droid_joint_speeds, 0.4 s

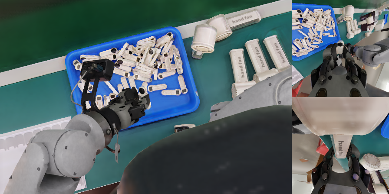R joints 3 -59 -50 -120 -19 22 55, 191 -171 16, -3 -10 -99, 98 -21 -1, 40. L joints 77 -61 -61 -134 31 37 -68, 307 17 236, 32 -65 -69, -26 -76 60, 15. Camera 183 42 1022, 16 -4 -99, -26 -96 0

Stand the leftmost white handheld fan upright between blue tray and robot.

[0.00, 0.02, -0.01, 0.00, -0.01, -0.01, -0.01, 0.55, 0.00, 0.00, 0.00, 0.00, 0.00, 0.00, 0.00, 1.00]
